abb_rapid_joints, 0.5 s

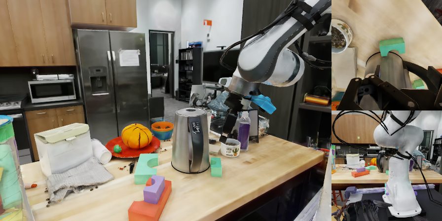R joints 8 -36 -22 -174 1 152 -42, 341 -24 141, 22 17 -96, -50 87 4, 88. Camera -25 515 408, 76 -60 -26, -62 -78 -2
MoveAbsJ [8.0,-35.7,-22.0,-173.9,0.6,152.0,-41.8], vmax, fine, tool0;
g_MoveTo 88.0;

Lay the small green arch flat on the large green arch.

MoveAbsJ [21.9,-21.3,-37.5,-173.2,4.4,166.1,-59.1], vmax, fine, tool0;
